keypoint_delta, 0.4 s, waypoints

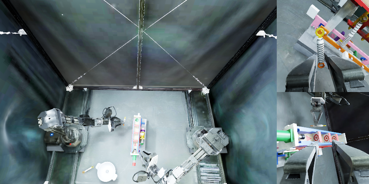R 37 969 103, -62 36 70, 15 -82 56, 22. L -84 1135 320, 94 31 14, 28 -48 -83, 10. Camera 1244, 2 89 45, 100 -2 0

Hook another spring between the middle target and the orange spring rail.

R500500500501496503499504497 L541509446505455465522435454
